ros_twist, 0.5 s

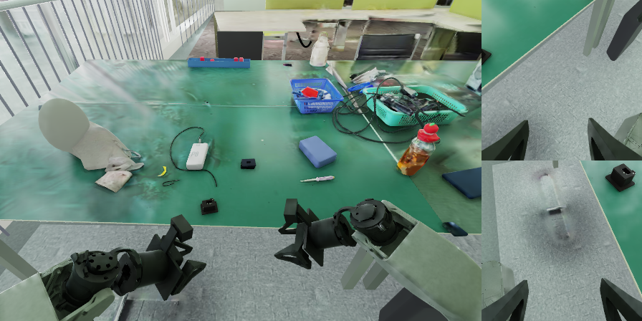R 461 -38 115, 21 72 -66, 96 -28 0, 62. L 419 161 124, 49 -59 -64, -77 -64 0, 51. Base. Camera 155 61 624, 77 0 -64, -1 -100 0

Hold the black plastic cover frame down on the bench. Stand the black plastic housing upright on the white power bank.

right_twist: {linear: {x: 0.000, y: 0.000, z: 0.000}, angular: {x: 0.00, y: 0.00, z: 0.00}}
right_gripper: {position: 0.063}
left_twist: {linear: {x: 0.000, y: 0.000, z: 0.000}, angular: {x: 0.00, y: 0.00, z: 0.00}}
left_gripper: {position: 0.051}
cmd_vel: {linear: {x: 0.044, y: 0.025}, angular: {z: 0.000}}
